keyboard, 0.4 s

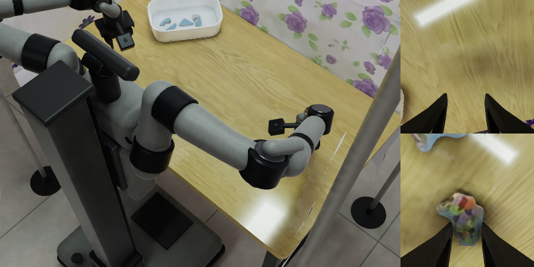R 298 1235 762, 0 100 0, 12 0 99, 30. L -249 1121 1062, 0 100 0, -90 0 -44, 40. Base. Camera 1260, 0 84 55, 100 0 0

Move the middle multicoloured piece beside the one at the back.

R> a32 r7 w32 q21 x5
